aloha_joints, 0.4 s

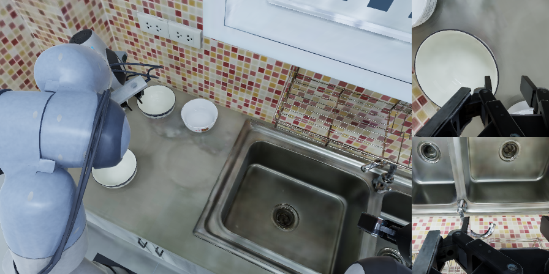R joints -3 -62 -7 -160 -4 125 -6, 347 -303 379, 44 0 -90, 0 100 0, 88. L joints -6 22 34 -118 -36 138 -7, 560 488 123, 18 -14 -97, -84 50 -23, 42. Camera 65 -30 962, 48 22 -85, 42 -91 0
[-0.112, 0.377, 0.590, -2.068, -0.633, 2.408, -0.124, 0.48, -0.044, -1.076, -0.131, -2.790, -0.070, 2.186, -0.099, 1.00]

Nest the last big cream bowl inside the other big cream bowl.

[-0.099, 0.380, 0.581, -2.065, -0.646, 2.434, -0.132, 0.47, -0.044, -1.076, -0.131, -2.790, -0.070, 2.186, -0.099, 1.00]
